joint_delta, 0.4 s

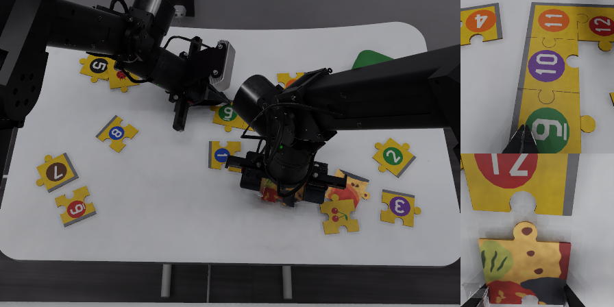R joints 43 119 64 -37 -1 53, 241 -79 15, -7 1 -100, -21 -98 0, 50. L joints -20 143 92 -19 47 72, 411 10 12, -8 -77 -63, -99 14 -5, 0. Camera -12 10 711, 42 -2 -91, 0 -100 2

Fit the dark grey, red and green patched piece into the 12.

R489511511500500487493 L498505495486477498500
